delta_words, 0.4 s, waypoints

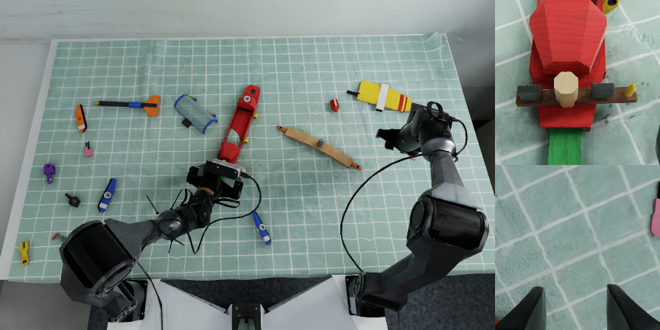R 413 836 374, 11 97 20, 94 -3 -34, 34. L -71 885 310, 22 69 68, 95 1 -32, 97. Camera 928, 0 93 36, 100 0 0

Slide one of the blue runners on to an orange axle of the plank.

R right 84 down 36 tipaway 2 cw 5 tipleft 1 L right 0 tipaway 0
